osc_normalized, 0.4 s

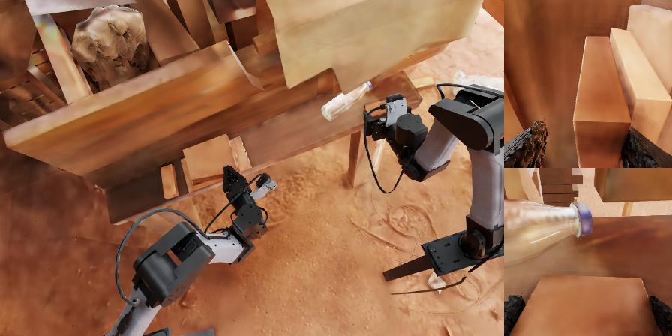R 436 -410 6, 95 -10 -30, -9 -100 5, 82. L 374 75 39, 99 14 -3, -2 -4 -100, 50. Camera -11 10 839, 43 0 -90, -28 -95 -13

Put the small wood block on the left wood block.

[-0.002, -0.001, 0.007, 0.008, -0.001, 0.003, 0.11, -0.157, 0.019, 0.028, -0.042, 0.000, 0.017, -0.37]
